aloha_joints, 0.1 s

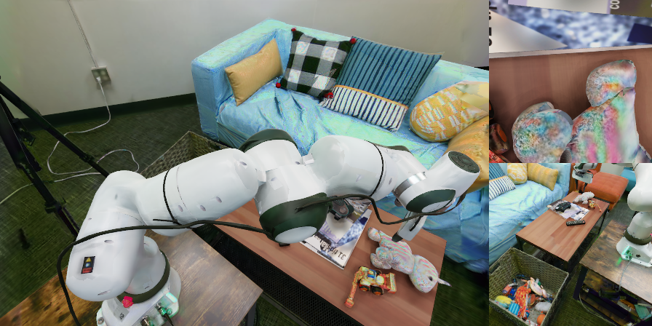R joints -46 60 12 -63 -9 124 -77, 610 -483 606, 0 0 -100, 100 -5 0, 77. Camera -38 -350 1382, 53 43 -73, 63 -78 0
[-0.800, 1.046, 0.214, -1.092, -0.156, 2.164, -1.344, 0.89]

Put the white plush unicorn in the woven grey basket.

[-0.788, 1.024, 0.216, -1.147, -0.159, 2.196, -1.333, 0.91]
